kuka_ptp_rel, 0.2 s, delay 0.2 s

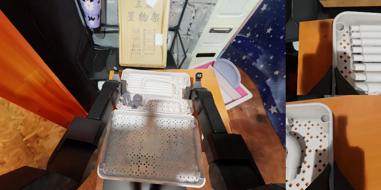R joints -11 5 0 -68 -5 -5 39, 602 -258 32, 65 -8 -76, -11 -99 1, 3. L joints 19 -2 -12 60 7 4 -37, 644 150 35, 65 -7 -76, -9 -100 1, 3. Torso joints 20. Base. Camera 216 24 649, 50 -1 -86, 0 -100 1

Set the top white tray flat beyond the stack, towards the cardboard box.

R: PTP_REL {A1 -0.06, A2 0.02, A3 0.02, A4 0.09, A5 0.02, A6 -0.08, A7 -0.12}
R: GRIP(0.0)
L: PTP_REL {A1 0.18, A2 0.00, A3 -0.01, A4 0.00, A5 0.05, A6 -0.03, A7 0.11}
L: GRIP(0.0)
